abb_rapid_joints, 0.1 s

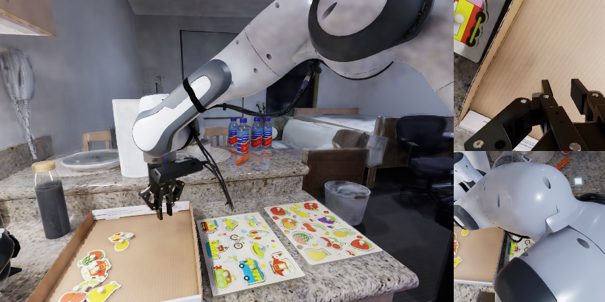R joints 18 36 12 -90 -11 128 16, 627 325 70, 4 1 -100, -32 95 0, 27. Camera 10 421 413, 87 -43 -25, -44 -90 0
MoveAbsJ [17.5,36.3,12.3,-90.1,-10.8,127.7,16.4], vmax, fine, tool0;
g_MoveTo 26.8;

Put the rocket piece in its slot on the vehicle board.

MoveAbsJ [25.3,46.6,9.1,-70.7,-9.5,119.9,36.2], vmax, fine, tool0;
g_MoveTo 27.2;
